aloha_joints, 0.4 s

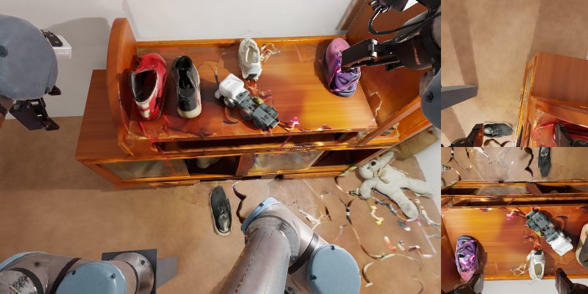R joints 44 -126 110 -95 -70 -40, 378 -319 1081, 48 0 -88, 2 100 1, 87. L joints 79 -109 106 -86 -87 72, 369 332 987, -1 5 -100, 99 15 0, 87. Camera 66 -3 1420, 41 -5 -91, -7 -100 2
[1.387, -1.906, 1.852, -1.503, -1.513, 1.250, 0.99, 0.766, -2.193, 1.925, -1.656, -1.225, -0.704, 1.00]

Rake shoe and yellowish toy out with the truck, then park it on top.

[1.440, -1.965, 1.881, -1.475, -1.529, 1.240, 1.00, 0.766, -2.193, 1.925, -1.656, -1.225, -0.704, 1.00]
